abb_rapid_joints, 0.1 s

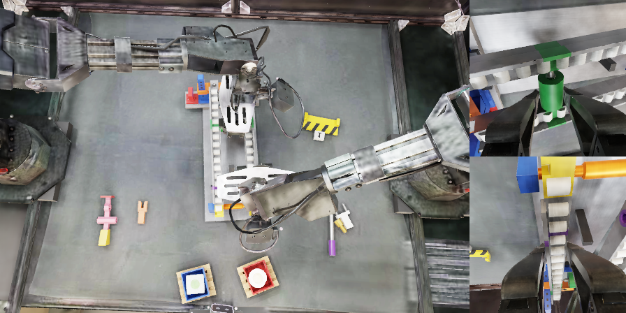R joints 17 20 9 -28 69 -66, -23 -50 75, 43 5 -90, -9 100 2, 20. L joints 13 33 -18 -6 84 9, 76 7 87, -15 12 -98, -99 -8 14, 26. Camera -209 -11 784, 29 0 -96, 3 -100 1
T_ROB_R: MoveAbsJ [16.6,19.9,8.7,-27.7,68.8,-66.3], vmax, fine, tool0;
T_ROB_R: g_MoveTo 20.4;
T_ROB_L: MoveAbsJ [12.9,33.5,-17.6,-6.0,83.5,8.8], vmax, fine, tool0;
T_ROB_L: g_MoveTo 25.7;

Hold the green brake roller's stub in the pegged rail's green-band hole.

T_ROB_R: MoveAbsJ [16.4,21.0,7.2,-27.1,69.0,-66.5], vmax, fine, tool0;
T_ROB_R: g_MoveTo 0.0;
T_ROB_L: g_MoveTo 0.0;
